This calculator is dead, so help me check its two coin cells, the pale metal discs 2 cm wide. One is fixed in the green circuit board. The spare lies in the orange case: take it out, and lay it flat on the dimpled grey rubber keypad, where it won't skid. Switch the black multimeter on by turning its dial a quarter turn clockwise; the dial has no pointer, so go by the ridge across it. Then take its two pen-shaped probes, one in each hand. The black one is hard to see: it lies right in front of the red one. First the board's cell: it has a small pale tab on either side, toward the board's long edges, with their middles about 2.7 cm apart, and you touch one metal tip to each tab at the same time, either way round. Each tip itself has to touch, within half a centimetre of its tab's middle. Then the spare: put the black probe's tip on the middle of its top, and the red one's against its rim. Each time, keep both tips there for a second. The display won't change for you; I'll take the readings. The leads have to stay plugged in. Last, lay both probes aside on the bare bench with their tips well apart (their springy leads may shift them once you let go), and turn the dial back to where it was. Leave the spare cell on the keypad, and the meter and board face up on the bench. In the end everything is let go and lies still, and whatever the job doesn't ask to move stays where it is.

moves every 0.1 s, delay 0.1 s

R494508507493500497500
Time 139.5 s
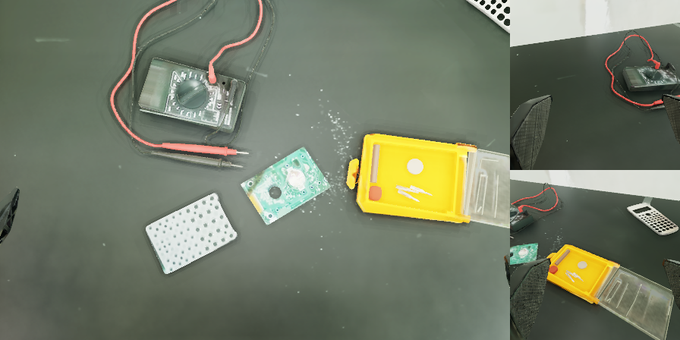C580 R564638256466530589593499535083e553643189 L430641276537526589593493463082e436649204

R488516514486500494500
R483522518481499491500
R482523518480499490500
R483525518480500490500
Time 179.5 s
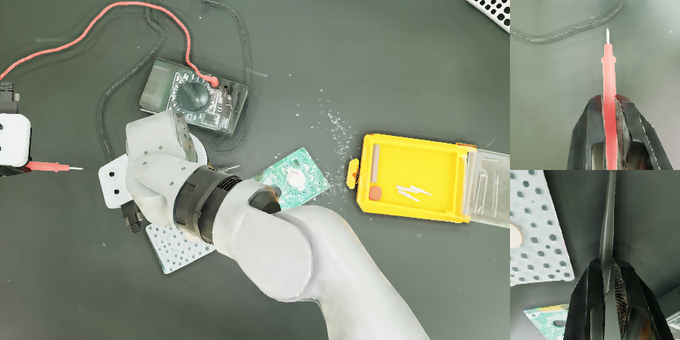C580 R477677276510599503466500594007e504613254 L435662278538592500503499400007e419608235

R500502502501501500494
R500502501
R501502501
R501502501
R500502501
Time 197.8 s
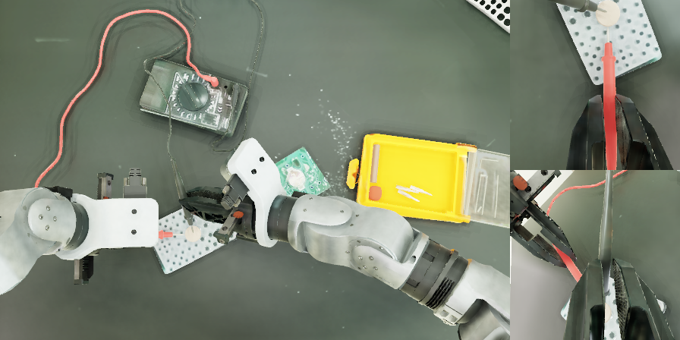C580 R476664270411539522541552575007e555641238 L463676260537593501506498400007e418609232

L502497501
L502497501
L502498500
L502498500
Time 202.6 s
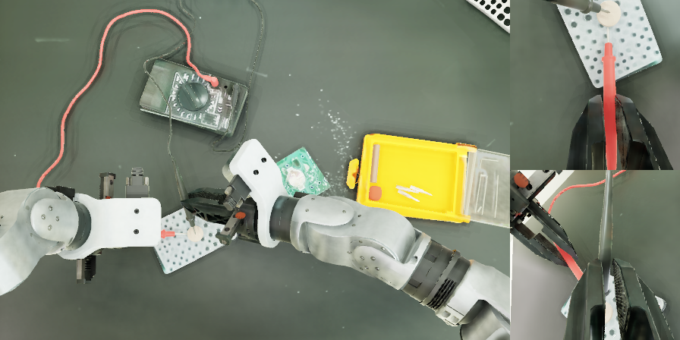C580 R476664269410539521540552575007e555640238 L463675260537593501506499400007e418609232

hold
hold
hold
R500491502500499499495 L492491500
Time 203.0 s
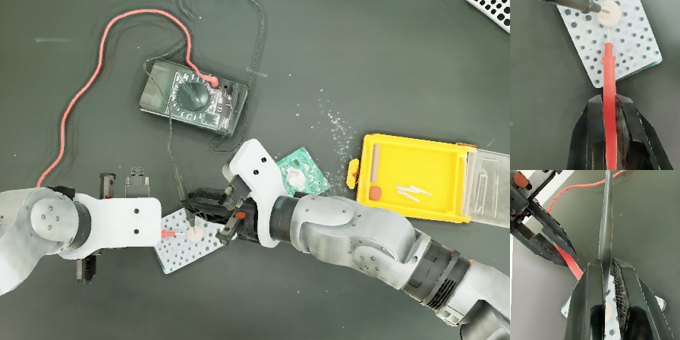C580 R476664269410539521540552575007e555640238 L463675260537593501506499400007e418609232

R501483503500499497495 L484483501
R500484503502494492495 L479485503500499497494
R497485502504489489495 L479492506500498495494
R496490502505486486494 L481498507500497492494
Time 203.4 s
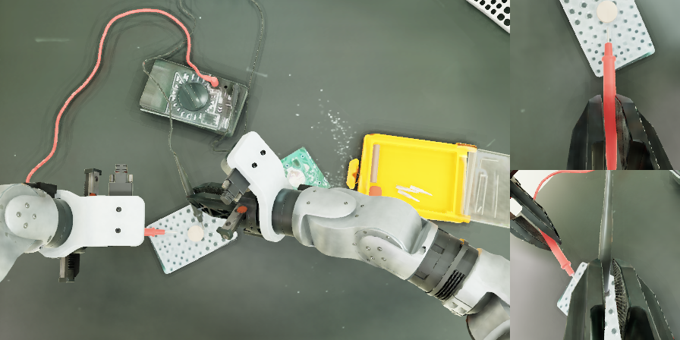C580 R477663271414548519543546578007e556637241 L460671261541591501504499400007e417606229

R499496501503486484494 L481499507501497492494
R500500500503487483494 L480501507501497491494
R498500500503486483494 L479502507500497491494
R497500500503486483494 L478503507500497491494
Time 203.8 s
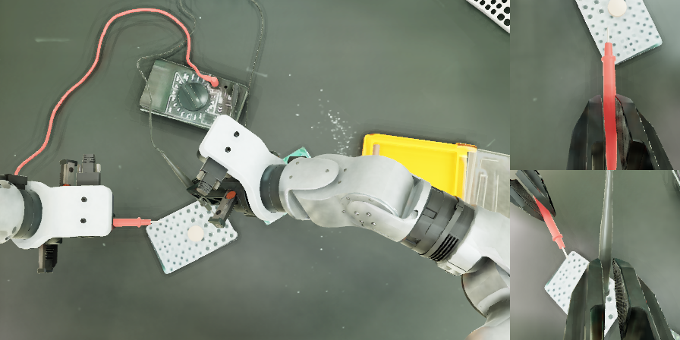C580 R478662273424565510538532587007e552629250 L456670263552585503505500400007e416606226

R499501501503486483494 L478503507500497491494
R500502501503486482494 L478503507500497491494
R500502503504486482494 L478502507500496491494
R500503504504486482494 L479503507500496492494
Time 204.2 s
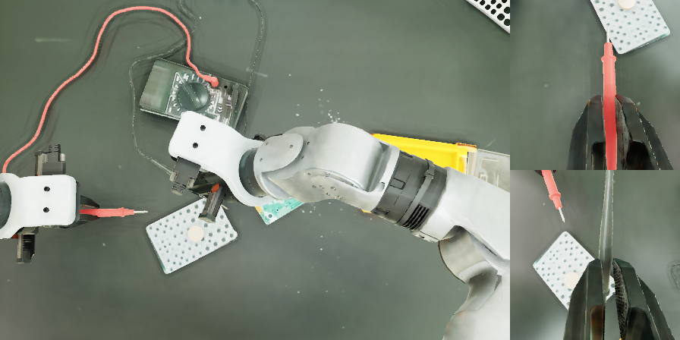C580 R477663273440580501529521594007e544621258 L452670266563578504505500400007e416609227

R501504505505487482494 L479503506500496492494
R501505505505487482494 L482505506500497493494
R501505506505487482494 L483505506500496495494
R501506507505487482494 L485506505499496499494
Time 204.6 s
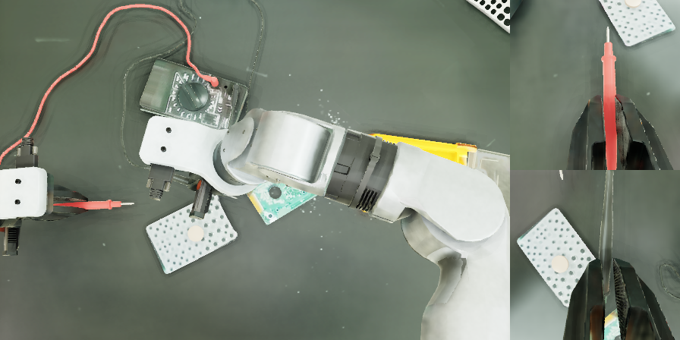C580 R477665274460592496516511598007e534614261 L449671269572570504506500400007e417615230

R502506508506487482494 L487507503499496501494
R502507509506487482494 L490508501498497502494
R502506510506487482494 L492509501499497502494
R501506510506486482494 L493510500498497502494
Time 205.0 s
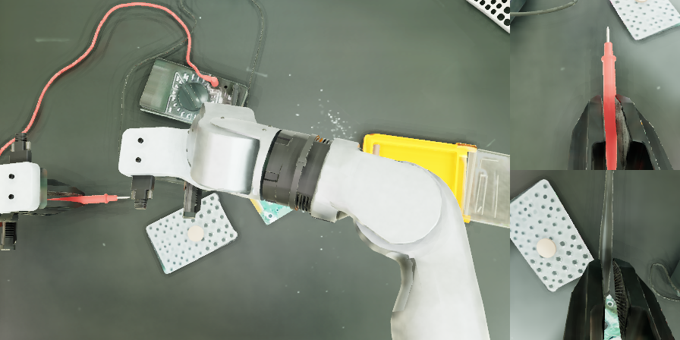C580 R478668274483598496501504600007e521609261 L447673270573568505507500400007e418618231

R502506511507486482494 L493511500498498502494
R503507512507487483494 L492512499498498503494
R504507512507489484494 L491513498498498503494
R503502512506493490494 L491510497498498503494
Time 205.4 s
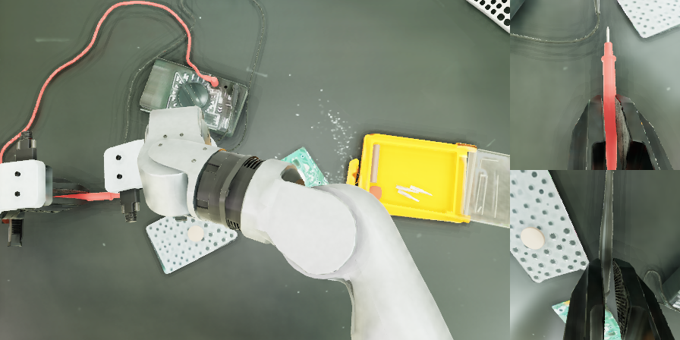C580 R478672275504600499485502599007e509609257 L448675271574567506507501400007e419620233

R502501512504496495494 L491508496497498503494
R502501510503499499494 L491506496497498503494
R500503507 L492507496497498503494
R501503506 L492508496498498503494
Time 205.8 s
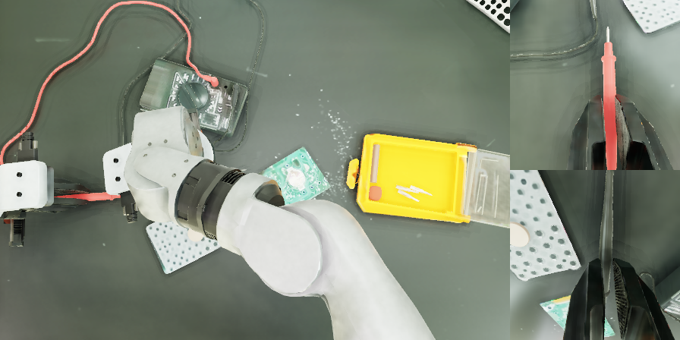C580 R478674276510599501481501598007e505611254 L448676271574567506507501400007e420622233

R500503507 L491508496498498503494
R499504506 L491507496497498503494
R499502506 L491506496497498503494
R500499506 L491505496497498503494
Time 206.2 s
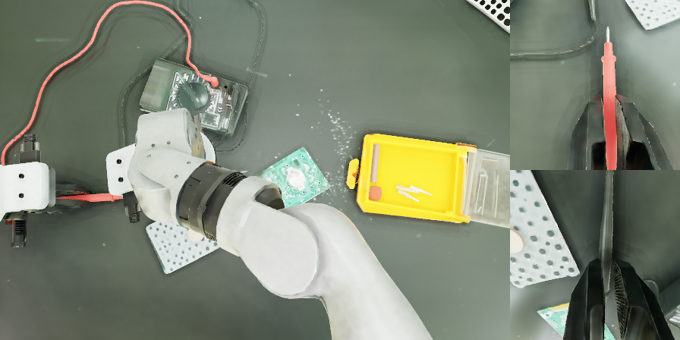C580 R478676276510600501482501598007e505613254 L448677271574568506507501400007e420623233

R500498505 L492505496498498503494
R500498505 L492505496498498503494
R500498505 L493503497498499503494
R500498505 L495502498
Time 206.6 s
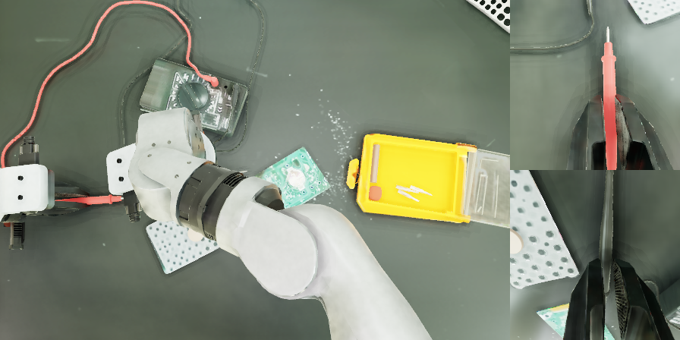C580 R478676277510600501482501598007e505613254 L447678271573569506508500400007e420623233

R500498504 L496501499
R500499503
R500499502
hold
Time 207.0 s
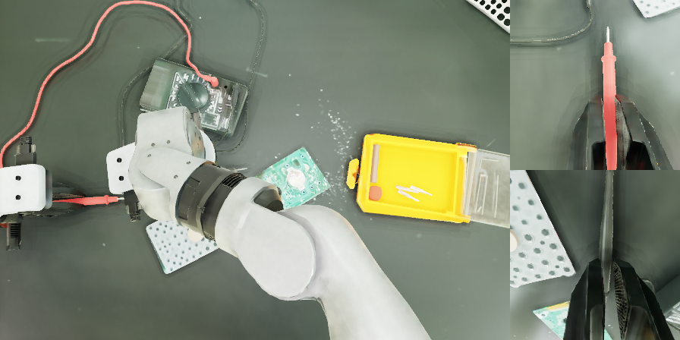C580 R478676277510599502480500598007e504613254 L446679270571570506509499400007e420622233

hold
hold
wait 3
R500500500500500500514 L500500500500500500514
R500500500500500500514 L500500500500500500510
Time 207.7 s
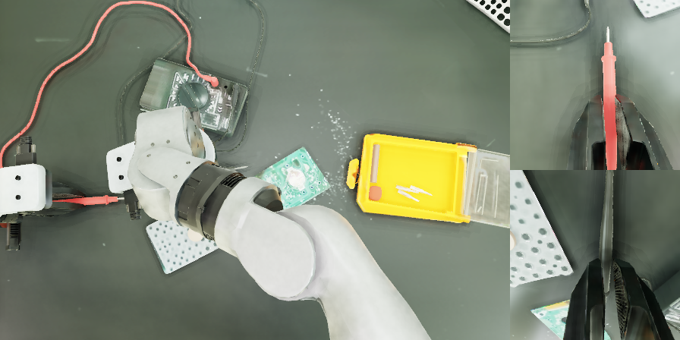C580 R478676278510599503480499598008e504613254 L446679270571570506509499400008e420622233

R500500500500500500511 L500500500500500500506
hold
hold
hold
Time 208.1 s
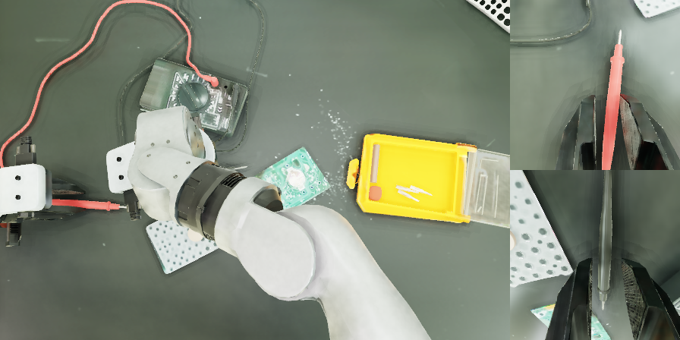C580 R478676278510599503480499598020e505612254 L446679270571570506509499400016e420622233

hold
R500486500 L500488500
R501472500 L500477500
R510469496499504504500 L507471504
R518475491498507507500 L515472509500499498500
R528483489498510511500 L523479517499498501500
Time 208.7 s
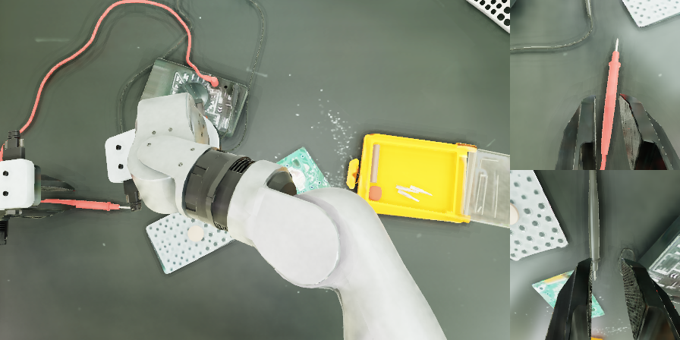C580 R482667280509599506483496598020e510606257 L445672271570572505509499400016e418617232

R529487486499510513500 L527484523499497503500
R523491487499508512500 L524492519498498504500
R521491486499507512500 L524496518498498505528
R522490489500508513500 L528496522498498505528
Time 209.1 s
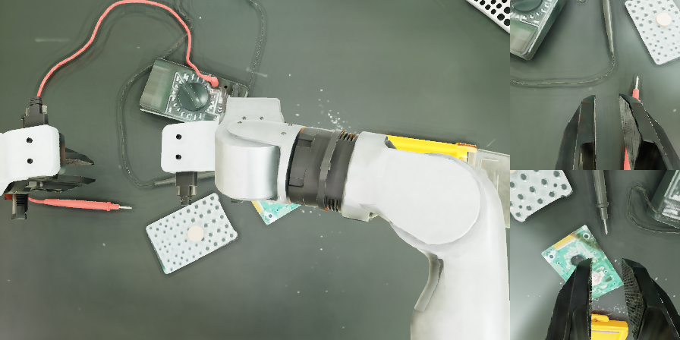C580 R494664278499600506497493600020e530603262 L452666278567574507512499401021e419613234

R522490492500508512500 L527496521498499504517
R521488491501507513500 L526496521498498505500
R523487491501508514500 L527495524498498506500
R522488494501508513500 L526495521499498505500
